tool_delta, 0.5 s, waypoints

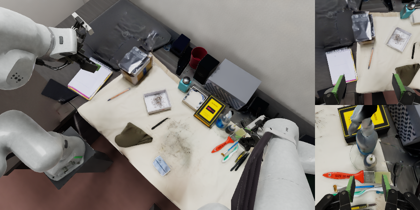R 400 877 161, -28 86 42, 81 -2 59, 54. L -247 603 388, 30 90 32, 72 1 -70, 87. Camera 987, 0 94 33, 100 0 0

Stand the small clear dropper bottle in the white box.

R485506514502499502501 L500500500
